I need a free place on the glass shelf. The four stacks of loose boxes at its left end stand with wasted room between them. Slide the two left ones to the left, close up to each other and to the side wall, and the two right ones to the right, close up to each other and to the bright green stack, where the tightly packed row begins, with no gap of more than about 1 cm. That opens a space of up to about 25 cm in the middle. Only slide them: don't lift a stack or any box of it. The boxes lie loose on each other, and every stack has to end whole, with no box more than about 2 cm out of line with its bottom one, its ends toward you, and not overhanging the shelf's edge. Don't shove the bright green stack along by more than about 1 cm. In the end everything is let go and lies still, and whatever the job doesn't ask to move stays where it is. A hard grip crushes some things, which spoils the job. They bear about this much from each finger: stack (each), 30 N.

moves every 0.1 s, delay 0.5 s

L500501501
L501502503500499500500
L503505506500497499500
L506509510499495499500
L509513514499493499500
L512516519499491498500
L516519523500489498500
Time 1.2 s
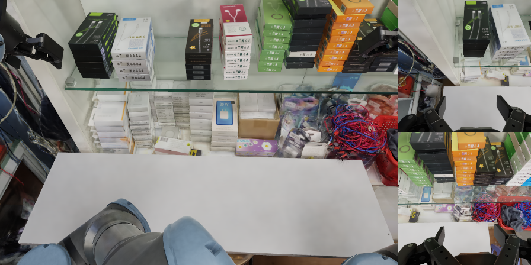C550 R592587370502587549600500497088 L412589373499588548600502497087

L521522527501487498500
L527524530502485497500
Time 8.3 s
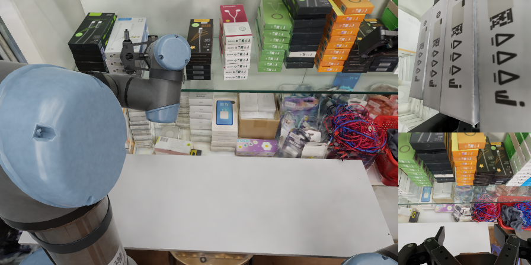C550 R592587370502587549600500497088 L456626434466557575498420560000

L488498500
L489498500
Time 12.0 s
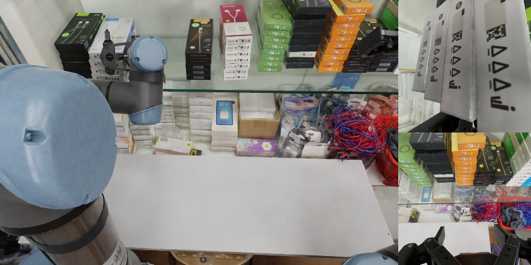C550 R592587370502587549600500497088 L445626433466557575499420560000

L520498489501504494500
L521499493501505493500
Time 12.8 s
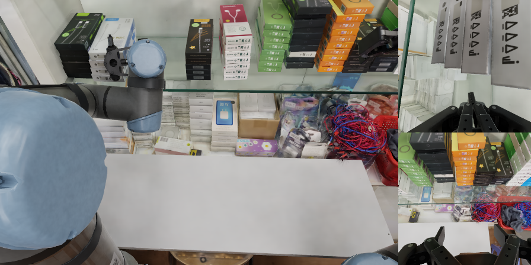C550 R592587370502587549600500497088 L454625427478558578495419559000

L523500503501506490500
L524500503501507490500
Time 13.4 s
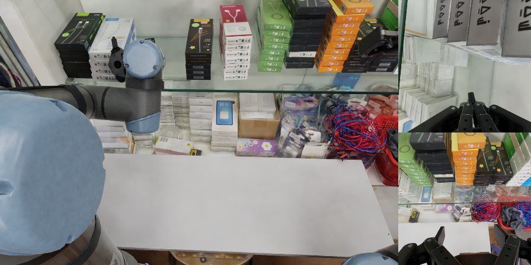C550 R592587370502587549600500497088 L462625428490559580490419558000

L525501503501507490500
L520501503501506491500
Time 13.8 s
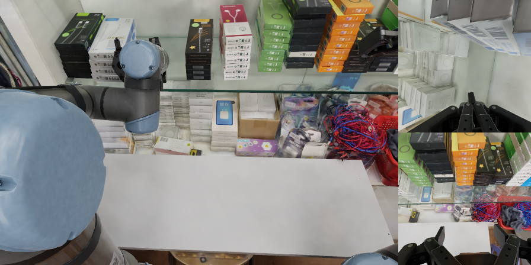C550 R592587370502587549600500497088 L467624428499559581487420558000

L523501503501506490500
L524501504501507490500
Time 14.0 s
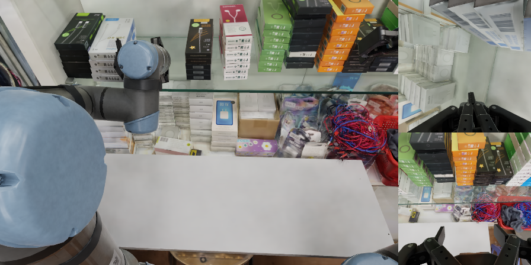C550 R592587370502587549600500497088 L471624429505558581485420558000

L520501503501505492500
L516502508500504493500
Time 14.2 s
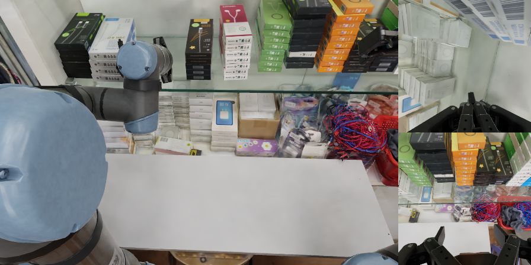C550 R592587370502587549600500497088 L473624429509557582483420558000

L512502513500503495500
L510502518500502496500
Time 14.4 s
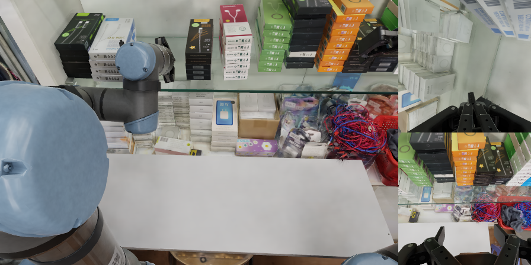C550 R592587370502587549600500497088 L476624430513556582481421558000

L509502521500502497500
L508503523500502497500
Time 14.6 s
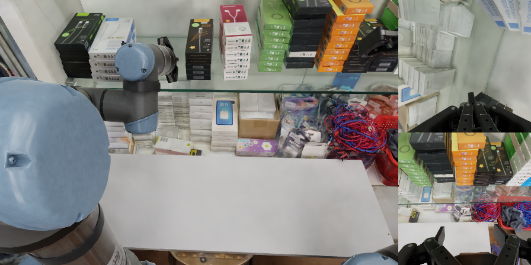C550 R592587370502587549600500497088 L478624430518555582480421558000

L508503524501502498500
L507503524501502498500
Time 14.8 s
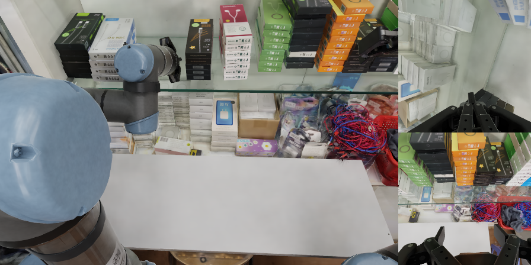C550 R592587370502587549600500497088 L481624431521554581478422558000

L511502518
L516501512
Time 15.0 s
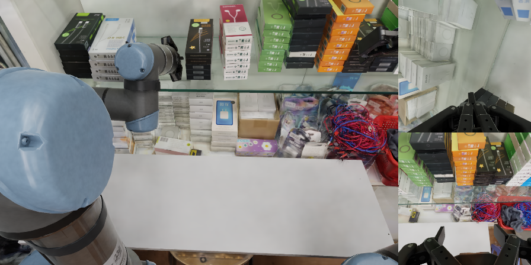C550 R592587370502587549600500497088 L482625433522554581478422558000

L520501506
L524501503
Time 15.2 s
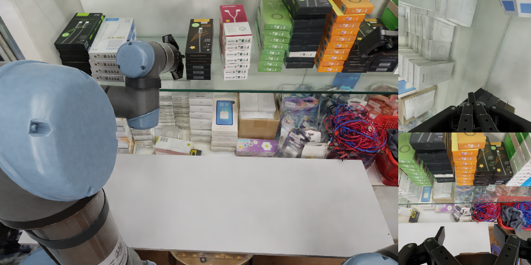C550 R592587370502587549600500497088 L483625435524554581477422558000

L525501501
L526501500
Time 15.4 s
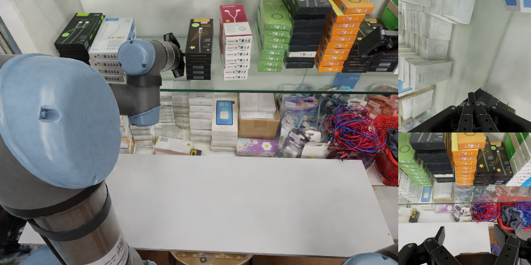C550 R592587370502587549600500497088 L483625437524553581477422558000

L523501499
L523501499
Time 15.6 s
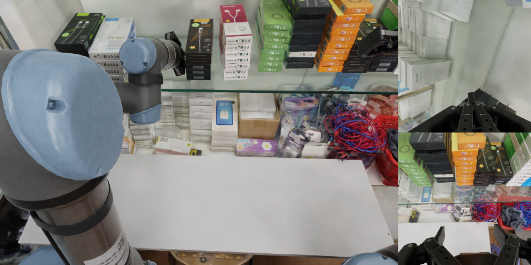C550 R592587370502587549600500497088 L484625440525553581477422558000

L523500499
L523500499
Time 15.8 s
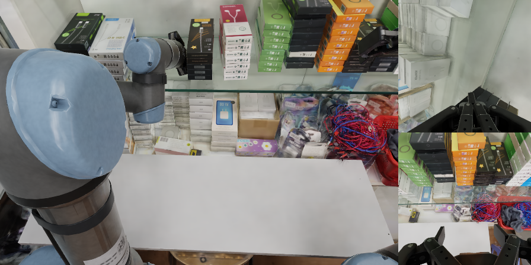C550 R592587370502587549600500497088 L487625440525553581477422558000

L523500499
L521501499
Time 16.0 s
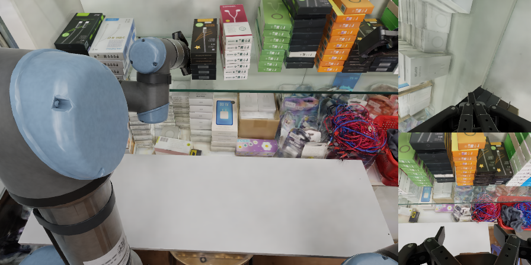C550 R592587370502587549600500497088 L490625440525553581477422558000

L520501499
L518501499
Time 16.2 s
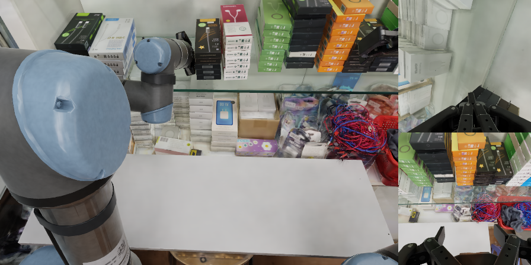C550 R592587370502587549600500497088 L493625440525553581477422558000

L517501500
L515501500
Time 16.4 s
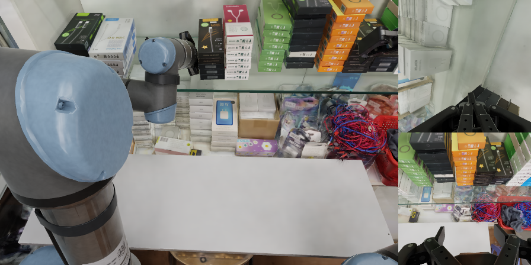C550 R592587370502587549600500497088 L495625440525553581477422558000

L513501500
L512502500
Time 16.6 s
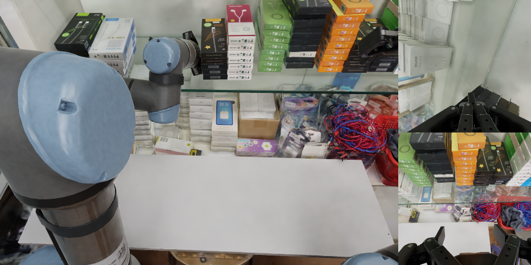C550 R592587370502587549600500497088 L498625440525553581477422558000

L511501499
L509501499
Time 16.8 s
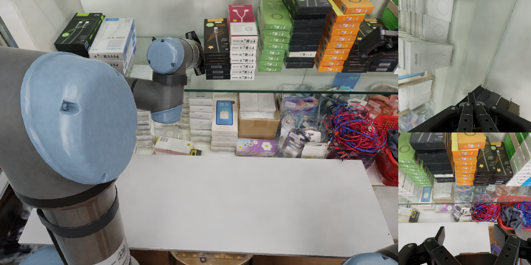C550 R592587370502587549600500497088 L500625440525553581477422558000

L507501499
L505501500
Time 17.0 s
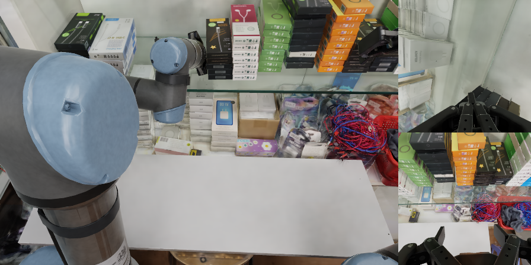C550 R592587370502587549600500497088 L501625440525553581477422558000

L497495499
L490488498
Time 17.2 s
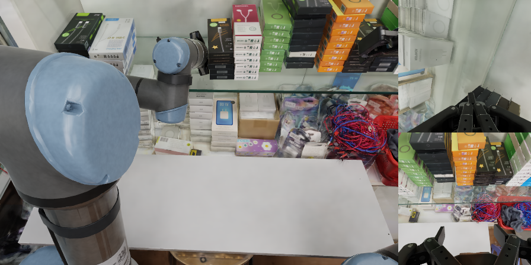C550 R592587370502587549600500497088 L502625440525553581477422558000

L489488498
L490489498
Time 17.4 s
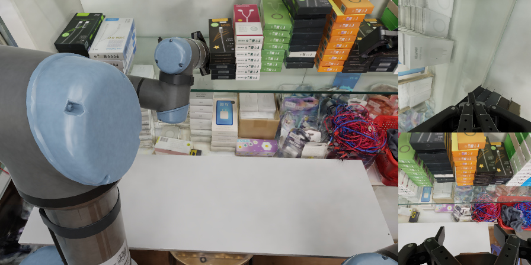C550 R592587370502587549600500497088 L503625440525553581477422558000

L493493498
L495496499
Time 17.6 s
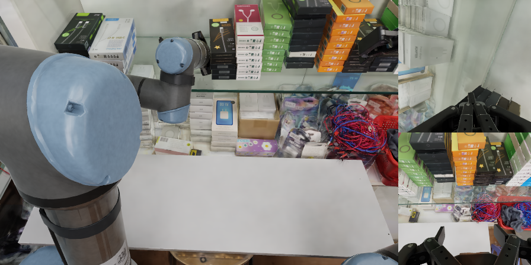C550 R592587370502587549600500497088 L504625440525553581477422558000

L497498499
L497499500
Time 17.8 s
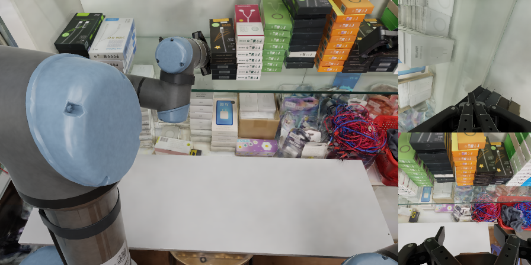C550 R592587370502587549600500497088 L504625439526553581477422558000

L498499500
hold
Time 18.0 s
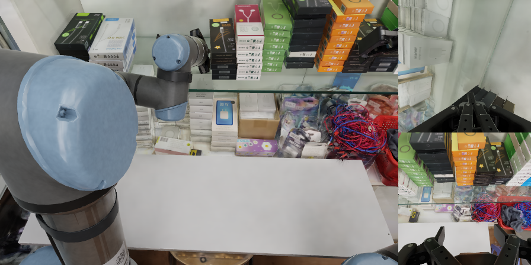C550 R592587370502587549600500497088 L502623439526553581477422558000

hold
hold
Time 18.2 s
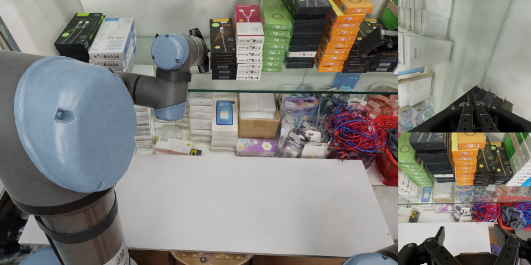C550 R592587370502587549600500497088 L502623439526553581477422558000

hold
hold
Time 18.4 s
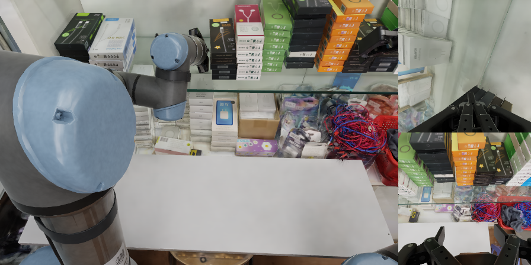C550 R592587370502587549600500497088 L502622439526553581477422558000

L493489492500499500540
L486476485500499500540
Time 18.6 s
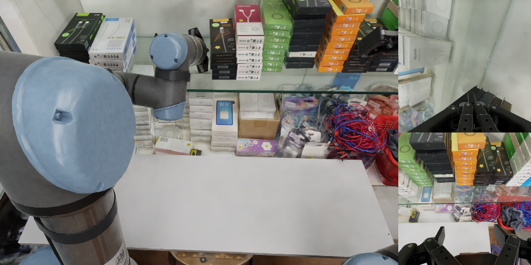C550 R592587370502587549600500497088 L501622439526553581477422558000

L483465470500499500540
L482456458500500500540
L484452449500500500540
L485450444500500500540
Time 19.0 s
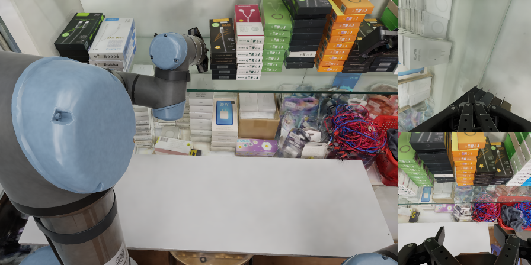C550 R592587370502587549600500497088 L501622439526553581477422558000

L486449441500500500540
L487449439500500500540
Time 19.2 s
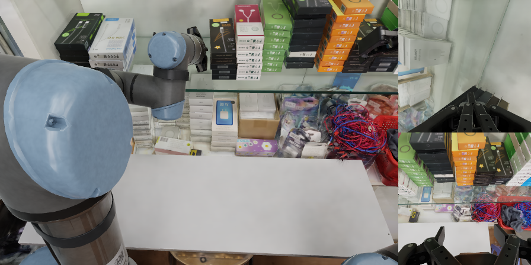C550 R592587370502587549600500497088 L501621438525553581477422558000

L487449439499500500535
L487449438499500500520
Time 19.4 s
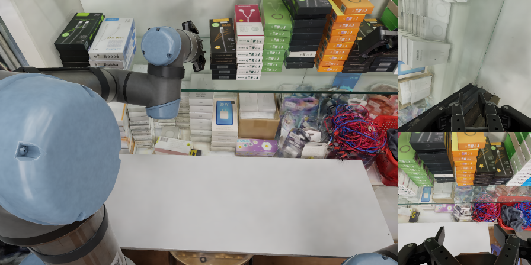C550 R592587370502587549600500497088 L498616434525553581477422558030

L489454445500500500508
L491459451500500500507
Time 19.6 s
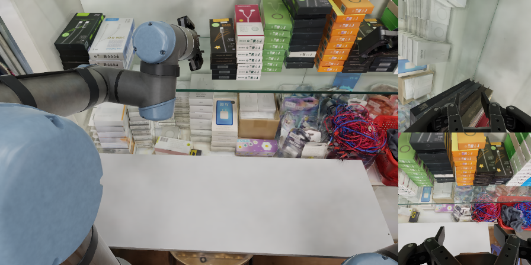C550 R592587370502587549600500497088 L496609426525553581477422558047

L494471466
L496482478
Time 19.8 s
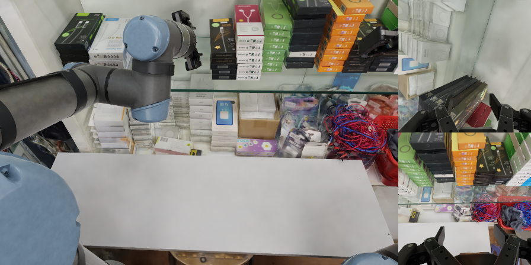C550 R592587370502587549600500497088 L494602419525553581477422558073

L498490488
L500496494
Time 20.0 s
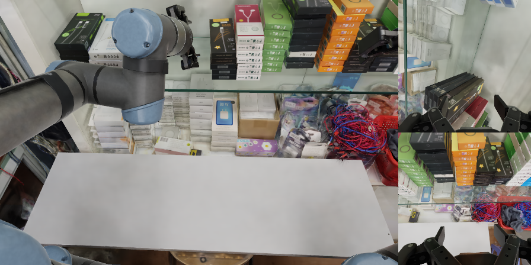C550 R592587370502587549600500497088 L493596412525553581477422558084

L500498497
hold
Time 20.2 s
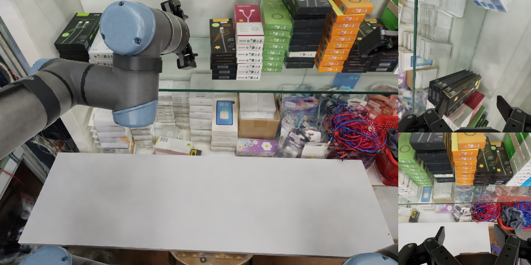C550 R592587370502587549600500497088 L492592407525553581477422558088

hold
hold
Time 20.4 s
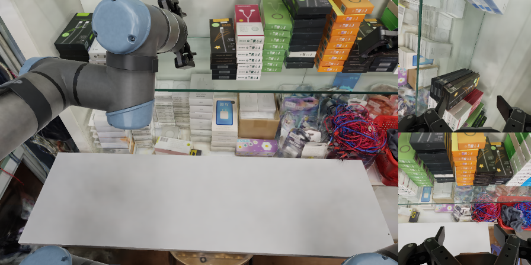C550 R592587370502587549600500497088 L491588403525553581477422558088

hold
hold
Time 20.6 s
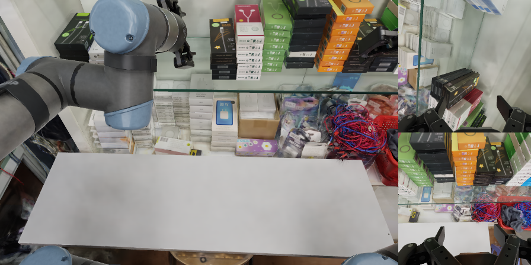C550 R592587370502587549600500497088 L491587402525553581477422558088

hold
hold
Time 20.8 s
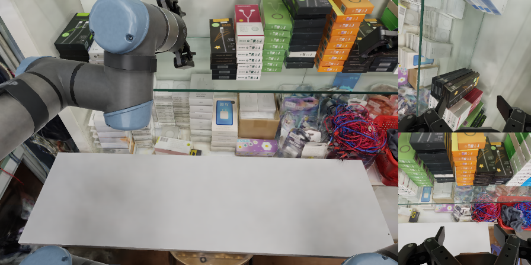C550 R592587370502587549600500497088 L491587402525553581477422558088

hold
hold
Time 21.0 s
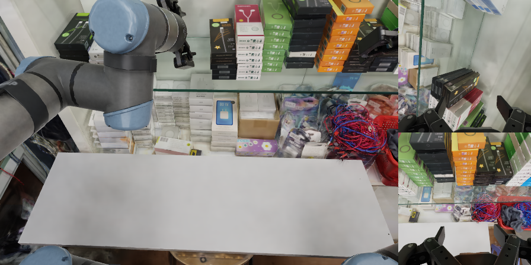C550 R592587370502587549600500497088 L491587401525553581477422558088

hold
hold
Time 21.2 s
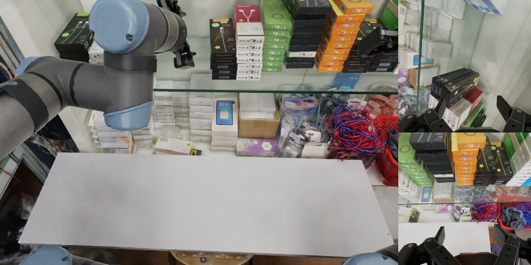C550 R592587370502587549600500497088 L491587401525553581477422558088

hold
hold
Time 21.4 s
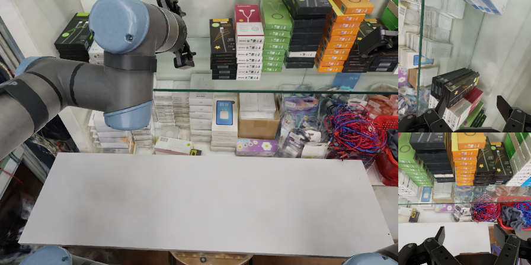C550 R592587370502587549600500497088 L491587401525553581477422558088

hold
hold
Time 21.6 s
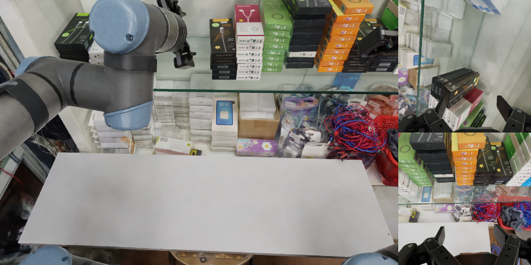C550 R592587370502587549600500497088 L491587401525553581477422558088

done
